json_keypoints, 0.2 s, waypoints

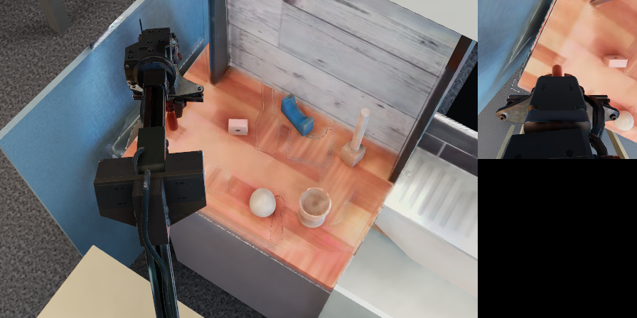R 314 261 88, 0 0 -100, 53 -85 0, 16. Camera -17 -84 897, 36 24 -90, 56 -83 0
{"arm": {"points": [314.1, 261.1, 208.5, 304.6, 276.6, 88.5, 323.6, 245.9, 88.4]}}

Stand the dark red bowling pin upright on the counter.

{"arm": {"points": [314.1, 257.1, 208.0, 309.6, 266.6, 88.0, 320.0, 249.5, 87.9]}}
